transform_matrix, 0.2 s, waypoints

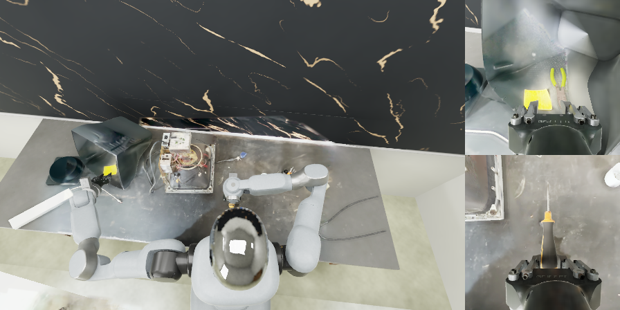R 335 -6 128, 13 -1 -99, -8 -100 0, 30. L 528 736 102, 79 9 -61, 12 -99 1, 43. Camera -88 29 1347, 51 -3 -86, -3 -100 2
right matrix: 0.988 -0.081 0.131 0.335 -0.080 -0.997 -0.012 -0.006 0.132 0.002 -0.991 0.128; gripper: 0.030
left matrix: 0.606 0.121 0.786 0.528 0.079 -0.993 0.092 0.736 0.791 0.006 -0.611 0.102; gripper: 0.043

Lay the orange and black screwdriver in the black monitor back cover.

right matrix: 0.984 0.119 0.132 0.334 0.118 -0.993 0.016 -0.010 0.133 0.000 -0.991 0.133; gripper: 0.000
left matrix: 0.611 0.115 0.783 0.496 0.069 -0.993 0.092 0.737 0.789 -0.002 -0.615 0.112; gripper: 0.044
